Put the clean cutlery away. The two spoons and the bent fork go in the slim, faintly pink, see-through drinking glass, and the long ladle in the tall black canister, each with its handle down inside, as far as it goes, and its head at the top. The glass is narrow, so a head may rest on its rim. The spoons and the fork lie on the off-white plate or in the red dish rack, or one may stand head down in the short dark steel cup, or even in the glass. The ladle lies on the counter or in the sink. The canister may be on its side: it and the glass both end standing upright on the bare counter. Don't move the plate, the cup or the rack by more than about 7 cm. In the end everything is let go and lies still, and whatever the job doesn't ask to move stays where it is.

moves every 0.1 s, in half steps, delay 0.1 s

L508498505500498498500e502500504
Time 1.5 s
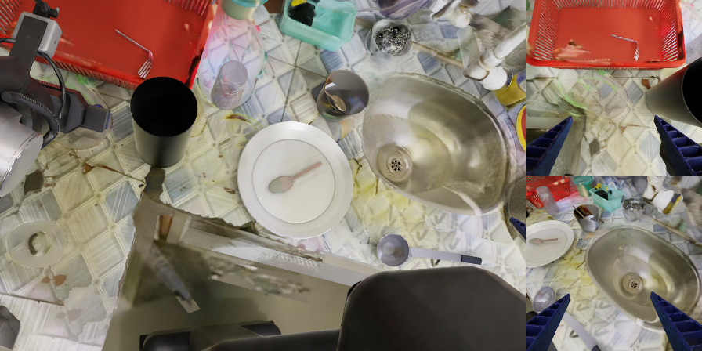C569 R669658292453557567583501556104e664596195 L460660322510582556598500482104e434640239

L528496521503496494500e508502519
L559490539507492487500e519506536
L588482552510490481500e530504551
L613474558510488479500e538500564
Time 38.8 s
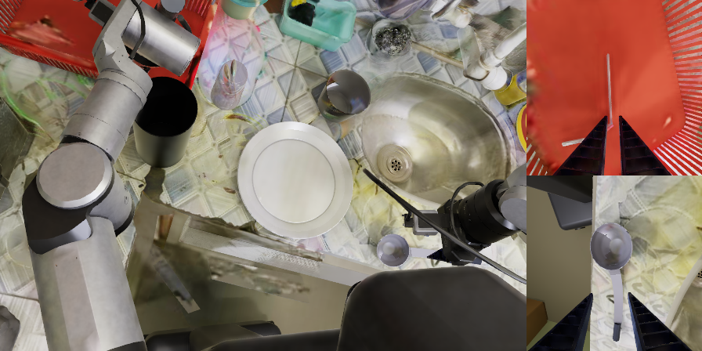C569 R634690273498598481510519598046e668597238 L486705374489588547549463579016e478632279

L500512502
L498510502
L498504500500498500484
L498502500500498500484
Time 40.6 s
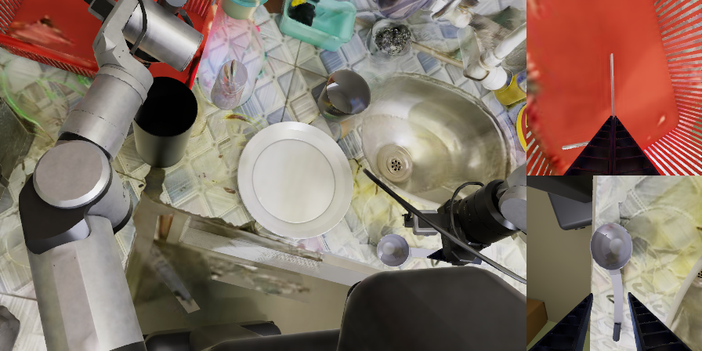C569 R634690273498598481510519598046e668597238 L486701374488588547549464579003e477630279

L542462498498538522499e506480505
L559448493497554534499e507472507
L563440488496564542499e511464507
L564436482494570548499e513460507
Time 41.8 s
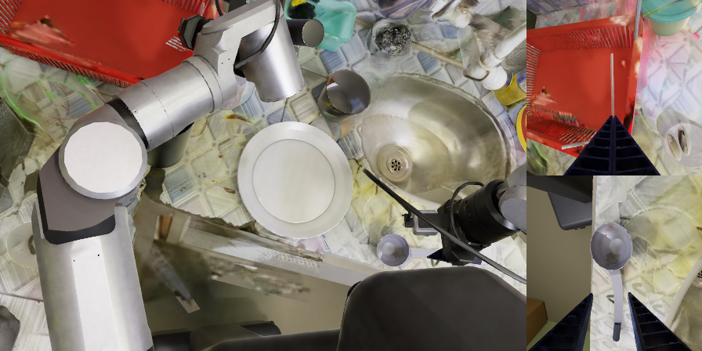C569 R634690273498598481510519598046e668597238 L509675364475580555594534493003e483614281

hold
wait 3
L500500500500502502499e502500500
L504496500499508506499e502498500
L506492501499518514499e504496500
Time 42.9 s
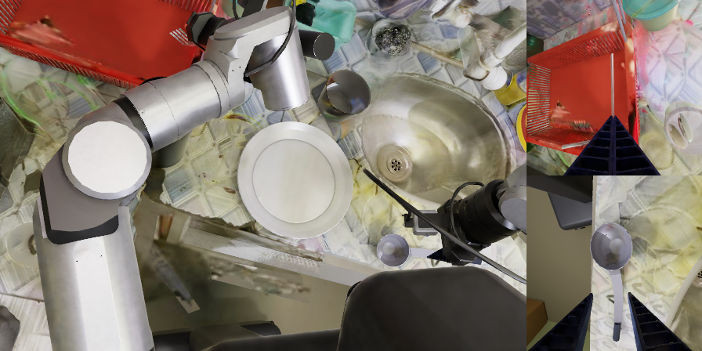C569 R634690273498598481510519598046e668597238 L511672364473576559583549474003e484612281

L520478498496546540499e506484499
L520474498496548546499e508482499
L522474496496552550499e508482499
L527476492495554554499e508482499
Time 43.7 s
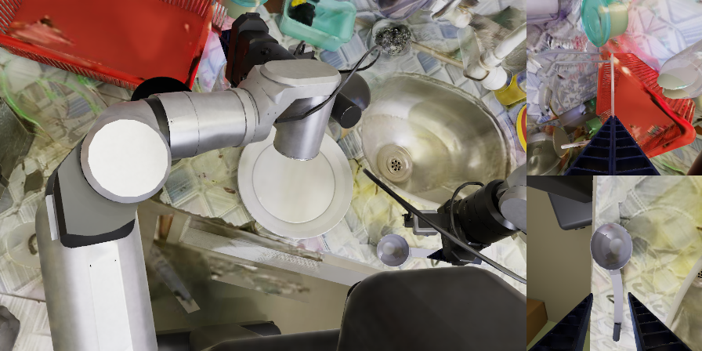C569 R634690273498598481510519598046e668597238 L520662362473561575496577436003e486605281

L527480484494550562499e508480497
L524482484496548562499e506480497
L522484484497544560499e506480497
L518486483495540558499e506482497
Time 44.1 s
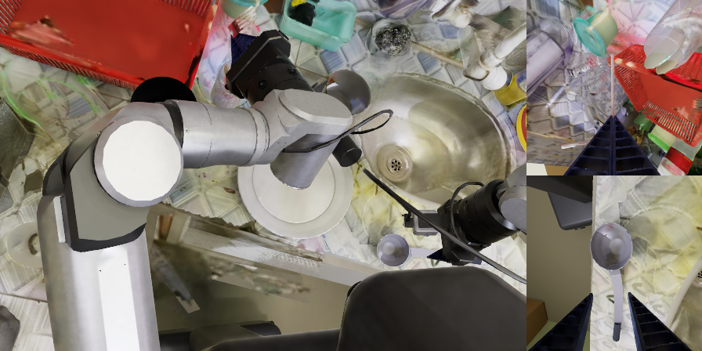C569 R634690273498598481510519598046e668597238 L525658359475551582442560445003e487601280

L518486483497536556499e506482497
L516488483497534552499e506484497
L516492483498530548499e506484497
L513494485498526542499e504486496
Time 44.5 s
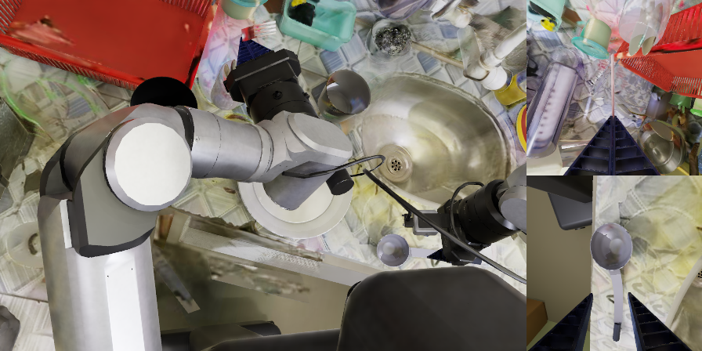C569 R634690273498598481510519598046e668597238 L528656356478544587412530463003e488598279

L509496487499522536499e504488496
L509496489498518528499e502490496
L505496492498512520499e502494498
L502498496501506512499e502496498
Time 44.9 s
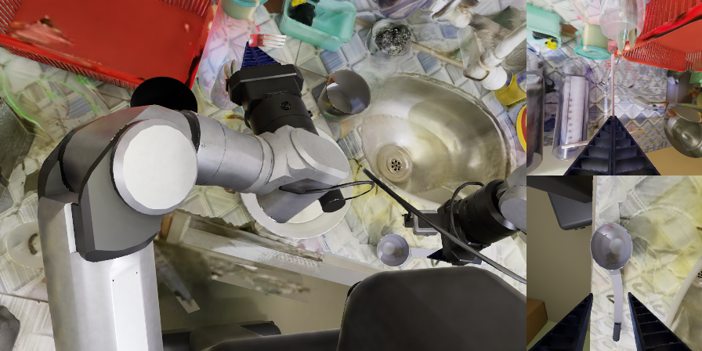C569 R634690273498598481510519598046e668597238 L530655353481541589403507476003e489595279

L500500498499502506499e504500500
hold
hold
hold
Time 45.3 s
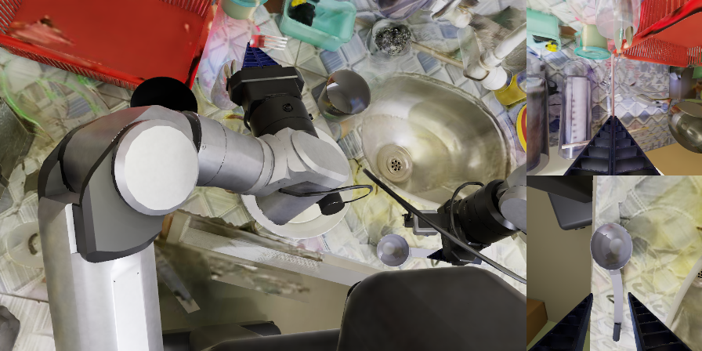C569 R634690273498598481510519598046e668597238 L530654353481540590403504478003e490596279

hold
L500534502e514516505
L502608504e543552516
L502664498e564582520
L499638494e555572513
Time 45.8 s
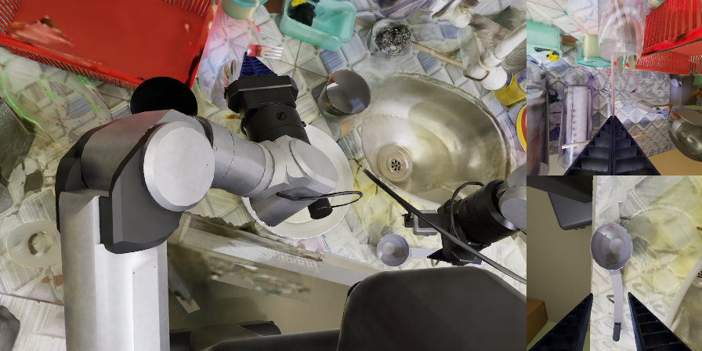C569 R634690273498598481510519598046e668597238 L531668353482540590403505478003e494600280

L496562498e526534504
L498512502
hold
hold
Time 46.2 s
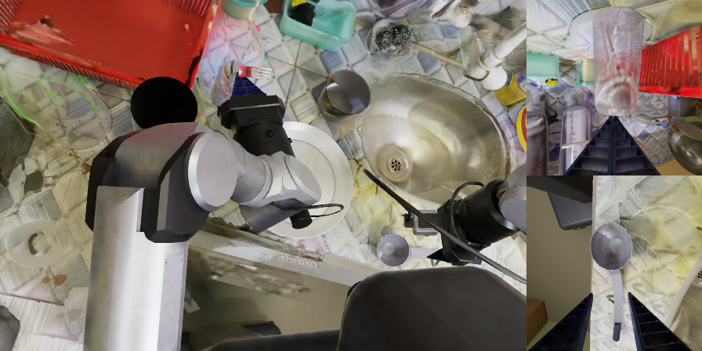C569 R634690273498598481510519598046e668597238 L531680353481541589403503478003e500608281

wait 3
L500500500502500500514
L500500500502500500514
L498500500500500500510
hold
hold
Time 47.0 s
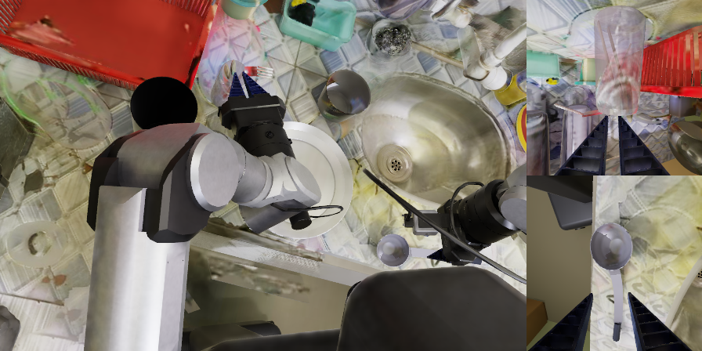C569 R634690273498598481510519598046e668597238 L531680353481540590402504478015e500608281

hold
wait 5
L502500500e500500500
L506496503499496494500e496504502
L510492505499492488500e492506501
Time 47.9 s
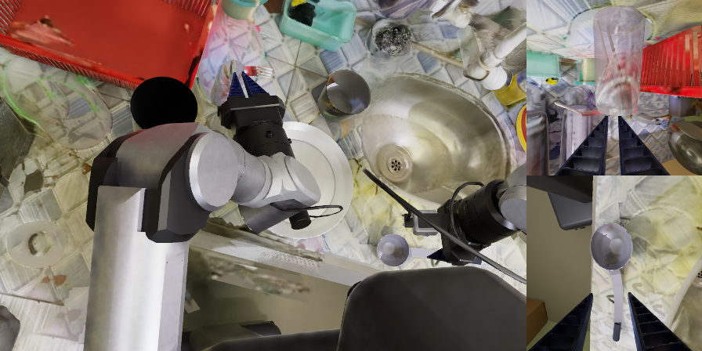C569 R634690273498598481510519598046e668597238 L531680353481540590403504478015e499608282

L509486511500490482500e488510503
L509482515498486478500e482512502
L504478518497480472500e478516502
L500474522497476468500e476520502
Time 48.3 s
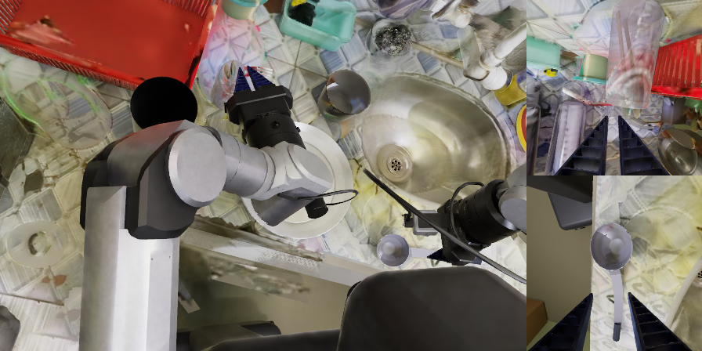C569 R634690273498598481510519598046e668597238 L533677355480544587406517470015e497610282

L488470527495474465500e470520501
L475468528493470461500e466520501
L461466531494466459500e464522499
L449468532492464457500e462524499
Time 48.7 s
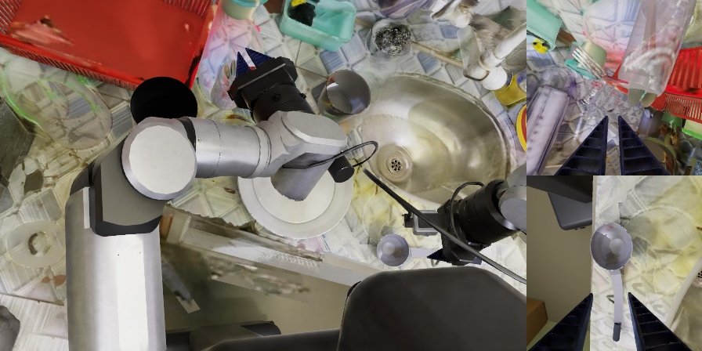C569 R634690273498598481510519598046e668597238 L530671360476553581421538452015e491614282

L431474532490462457500e458524496
L415478529488460455500e456526494
L404486524486458455500e457526492
L394492519486458455500e457524490
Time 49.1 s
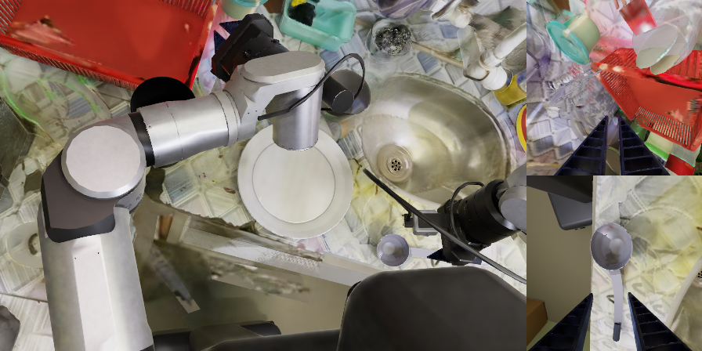C569 R634690273498598481510519598046e668597238 L516665366474567570452554431015e482619281

L388500512486458457500e455524488
L383506504486458457500e455524486
L386512494486460457500e455522484
L387518488488464459500e455522482
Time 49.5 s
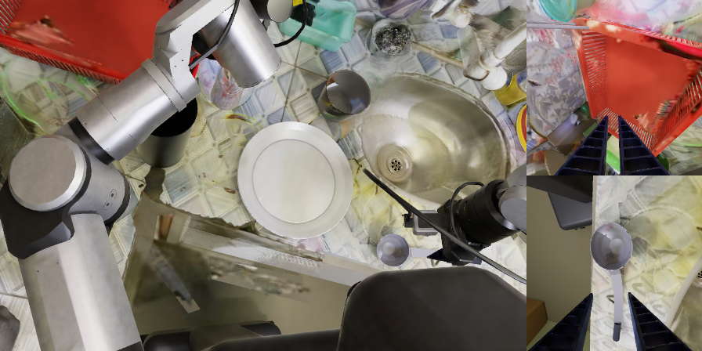C569 R634690273498598481510519598046e668597238 L494664368479580556492556417015e473624279

L395520483489466461500e457520482
L401522479489468465500e461516483
L414522478491472467500e467514483
L424522475493476471500e469514483
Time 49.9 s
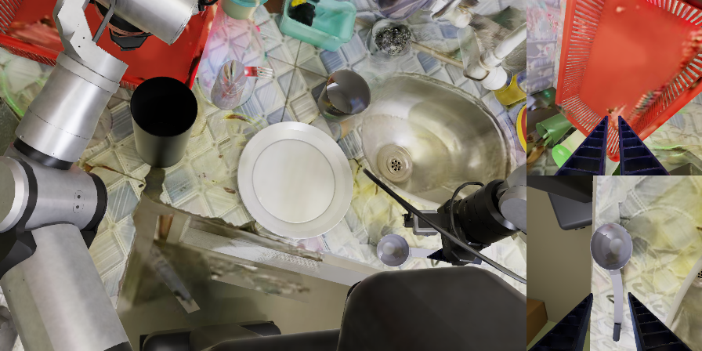C569 R634690273498598481510519598046e668597238 L473668365490588546525547416015e465627275

L436520476492480475500e475512486
L450516479494484479500e481508488
L465512485497488486500e485506491
L479508490499494492500e491506493
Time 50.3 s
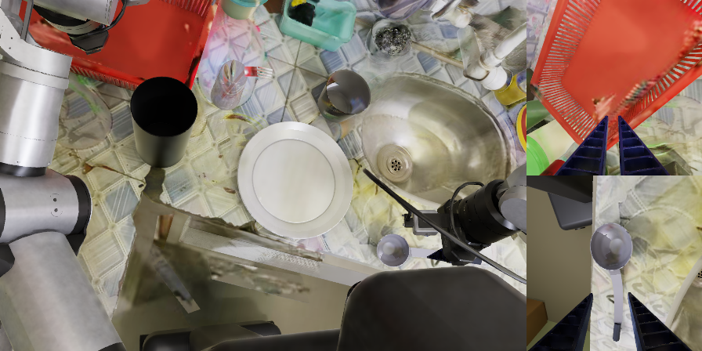C569 R634690273498598481510519598046e668597238 L461671361498591542543539418015e460629273

L492506495e498502498
L498504498
L500504498
hold
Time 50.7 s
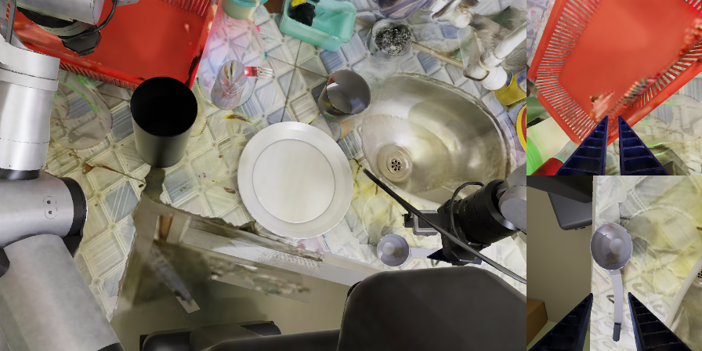C569 R634690273498598481510519598046e668597238 L459671360500591542545537419015e459630272

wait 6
R502512500500498500487
R502524500500498500487
R500524498500500500493
R496524498e501514506
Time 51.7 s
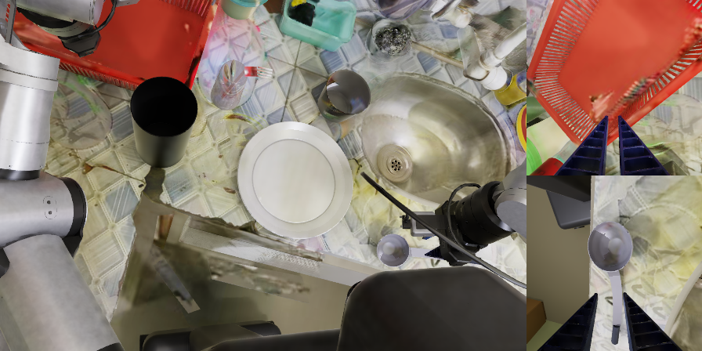C569 R635692273498598481509519598034e669601238 L459671360500591542545537419015e459630272

R500528498e499510508
R500522496
R498522498
R500526498
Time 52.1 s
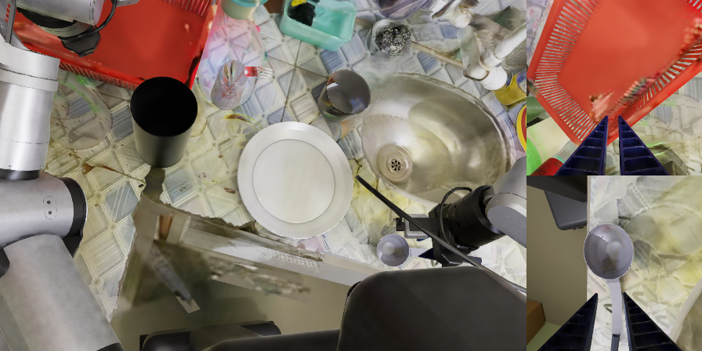C569 R634697273498598481509519598034e669604239 L459671360500591542545537419015e459630272

R500522496e499504508
R500520498e497498510
R502522498
R500522498
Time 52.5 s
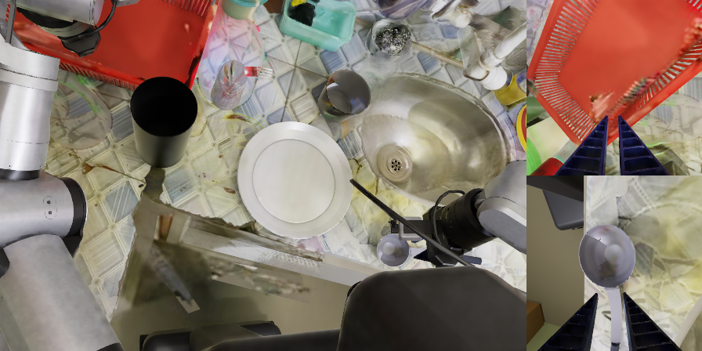C569 R634702272498598481509519598034e670606240 L459671360500591542545537419015e459630272

R500520498
R502520498
R502518498
R500512498e497496508
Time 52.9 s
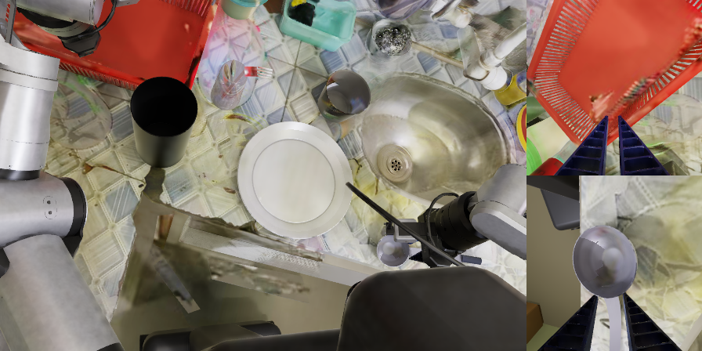C569 R634705272498598481509519598034e670609240 L459671360500591542545537419015e459630272

R500510498e497494508
R502512498
R502512500
R502506500500500500467
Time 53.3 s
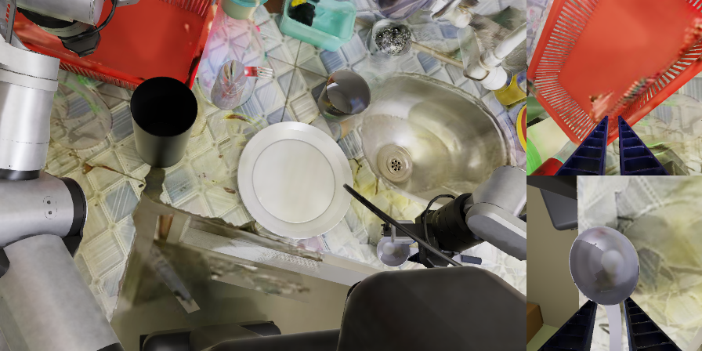C569 R634708272498598481509519598034e670609241 L459671360500591542545537419015e459630272

R502504500500500500467
R500502500498500500480
R502502498498500500480
R502502498500500500480e498494502
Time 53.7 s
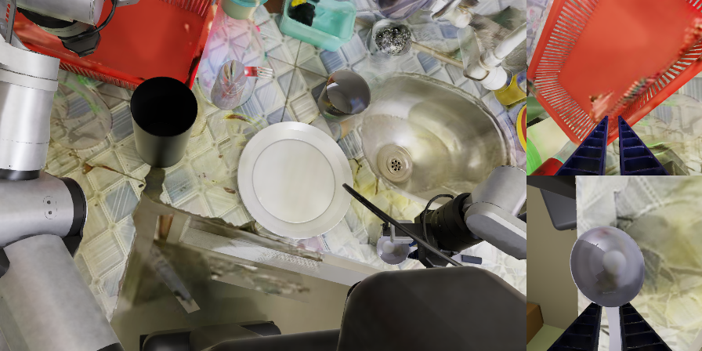C569 R634708272498598481509519598022e670610241 L459671360500591542545537419015e459630272

R500490500
R500478498
R500470500
R502474502
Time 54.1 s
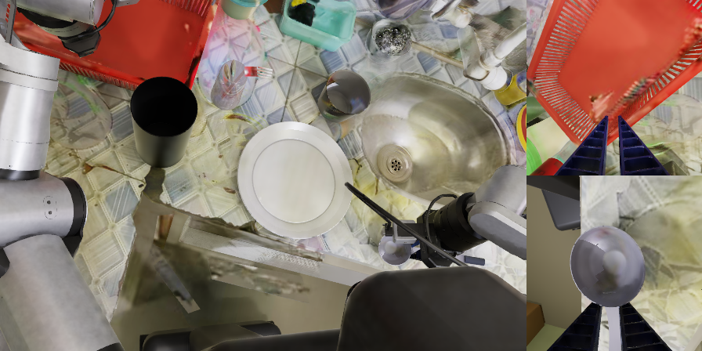C569 R634705272498598481509520598022e669607241 L459671360500591542545537419015e459630272

R500486504
R498496502
hold
hold
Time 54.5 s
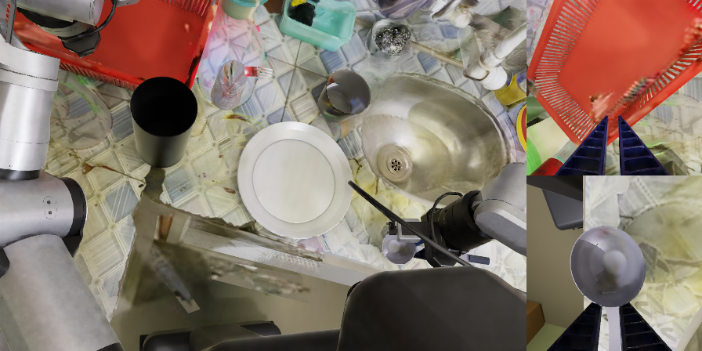C569 R634703272498598481509519598022e669605241 L459671360500591542545537419015e459630272

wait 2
R474494520505502507490e500508504
R407472572520506524490e499528516
R322426627538508548490e495548534
R257364653548508567490e487560551
R345400593530504543490e489538537
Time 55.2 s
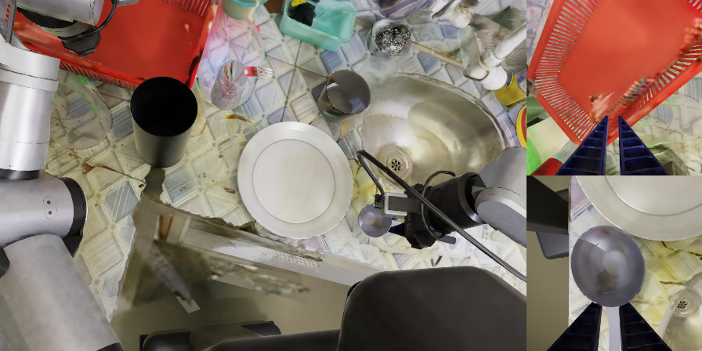C569 R609693289474597499512505599022e668611245 L459671360500591542545537419015e459630272

R337364572528500551490e482536545
R290296560530498571490e468546563
R354340543526496550490e476528546
R387352506516492544490e474520544
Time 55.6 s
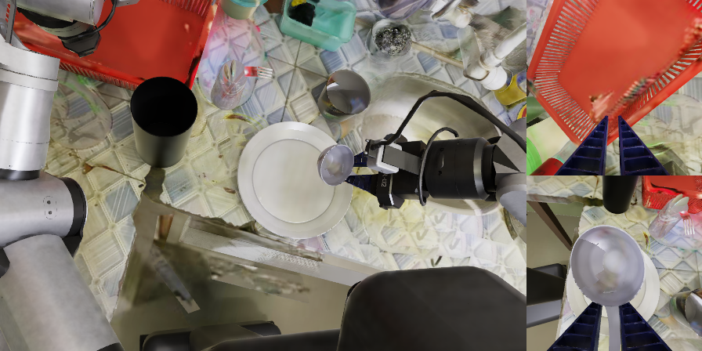C569 R572661303438577517514489598022e664620256 L459671360500591542545537419015e459630272

R381334485512490549490e467522549
R407352486514492541490e472514542
R468440493507496517490e489504515
R494488497
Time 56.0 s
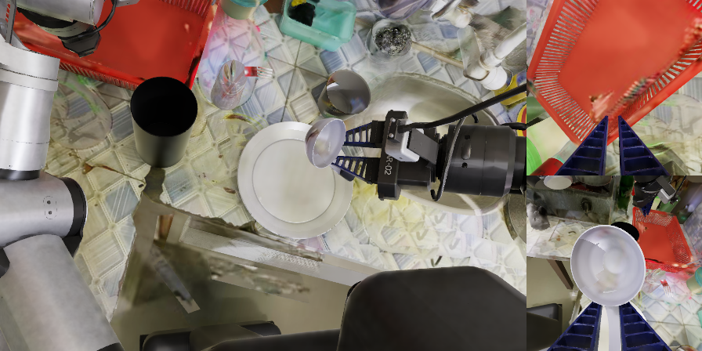C569 R553635301419556519512485598021e659623263 L459671360500591542545537419015e459630272

hold
hold
hold
R485486515497502508490e491502511
R446456543496504524490e469512535
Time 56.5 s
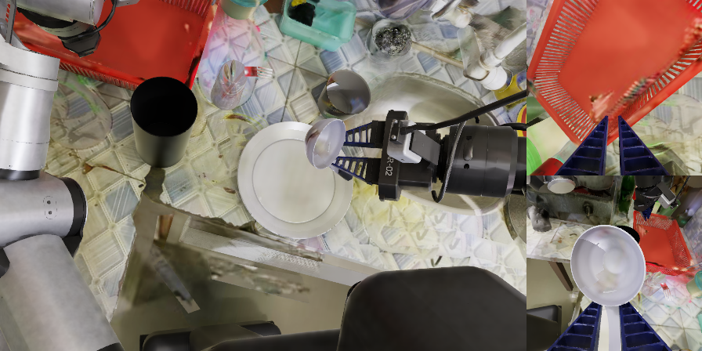C569 R552634301418555518512485598021e657624265 L459671360500591542545537419015e459630272

R397422577494506542490e438522567
R353404591491506551490e404520588
R324406587490504549490e377506595
R308422563492498539490e360488588
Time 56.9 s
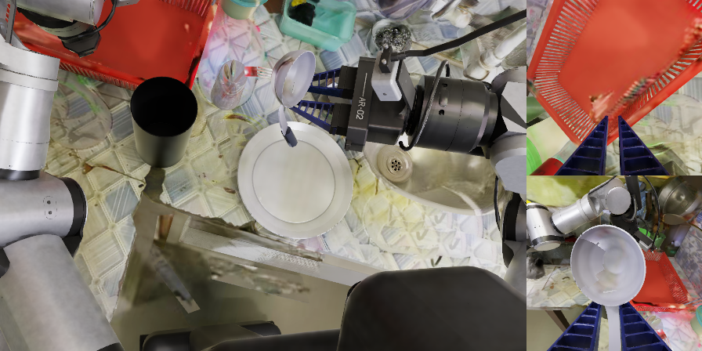C569 R529617317406529520519494598021e644627277 L459671360500591542545537419015e459630272

R312444535498496526490e361474568
R342468514501496514490e381470546
R398484501501498506490e424478523
R460496502e469490507
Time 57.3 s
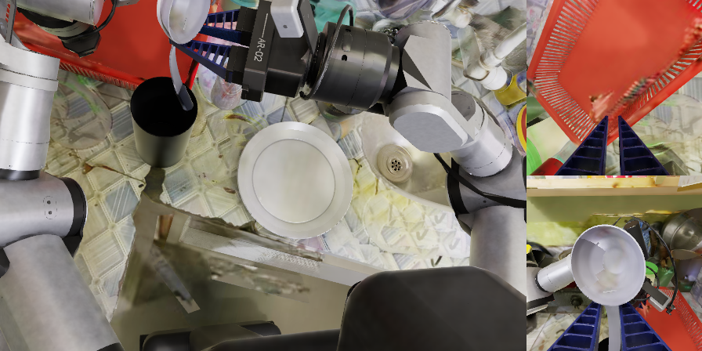C569 R494607323402512517517499598021e620624289 L459671360500591542545537419015e459630272

R492500501
hold
hold
hold
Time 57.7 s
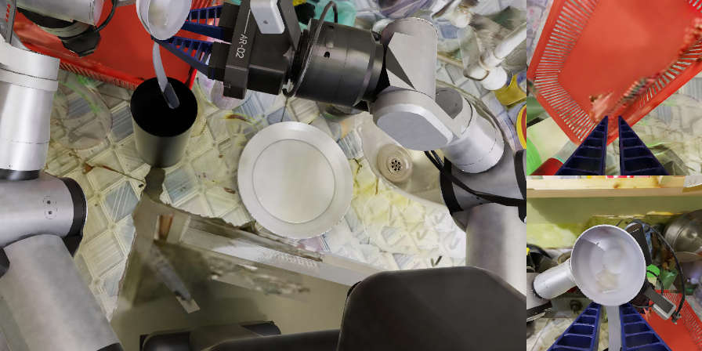C569 R491606323402512517518499598021e617623290 L459671360500591542545537419015e459630272

R498522504e502512498
R497578508502496500490e511536493
R497652508e522566484
R504704504e528584474
R513712489e531586467
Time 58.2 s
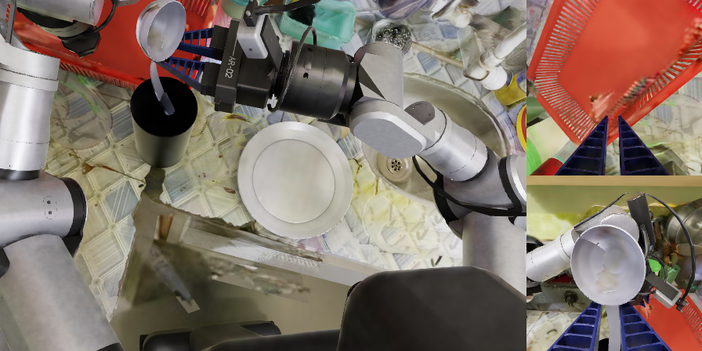C569 R491626325402510516516497599021e619631288 L459671360500591542545537419015e459630272

R518682480494502499490e527574466
R516620481e518548476
R507550489e509518489
R500508496
